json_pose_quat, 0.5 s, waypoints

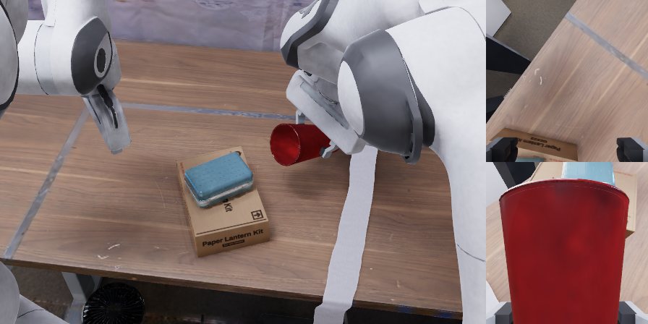R 575 -45 121, -22 31 -93, 77 64 3, 68. L 448 315 223, 0 0 -100, 82 57 0, 78. Camera -180 4 833, 69 8 -72, 12 -99 0
{"right": {"position": [0.575, -0.045, 0.121], "rotation": [0.167, -0.416, -0.889, -0.093], "gripper": 0.068}, "left": {"position": [0.448, 0.315, 0.223], "rotation": [0.000, 0.461, 0.887, 0.002], "gripper": 0.078}}

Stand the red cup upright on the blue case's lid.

{"right": {"position": [0.548, 0.012, 0.211], "rotation": [0.424, -0.399, -0.776, -0.242], "gripper": 0.027}, "left": {"position": [0.448, 0.316, 0.223], "rotation": [0.001, 0.462, 0.887, 0.003]}}
